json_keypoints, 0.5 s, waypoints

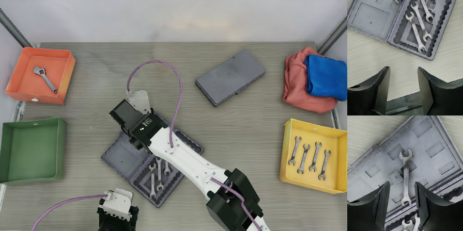R 386 98 55, 44 15 -88, 25 -97 -4, 38. L 159 122 129, 77 -23 -59, -28 -96 2, 44. Camera 135 -7 863, 37 1 -93, 1 -100 0
{"right": {"points": [333.0, 80.0, 160.6, 379.2, 125.9, 55.8, 393.4, 69.7, 53.5]}, "left": {"points": [66.2, 149.4, 199.3, 150.4, 91.1, 129.1, 167.9, 152.2, 128.2]}}

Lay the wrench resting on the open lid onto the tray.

{"right": {"points": [330.7, 77.7, 159.2, 379.2, 120.3, 54.0, 391.8, 64.0, 52.9]}, "left": {"points": [66.2, 149.4, 199.3, 150.3, 90.9, 129.1, 167.9, 152.4, 128.1]}}
